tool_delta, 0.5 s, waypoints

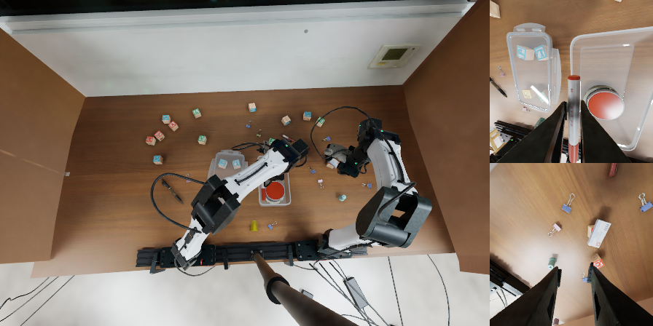R 374 791 284, -1 100 0, 52 0 85, 36. L 72 800 265, -25 96 14, 97 25 1, 16. Camera 918, 0 93 36, 100 0 0

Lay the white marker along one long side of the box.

R500500500500500500499 L497519551502505497484
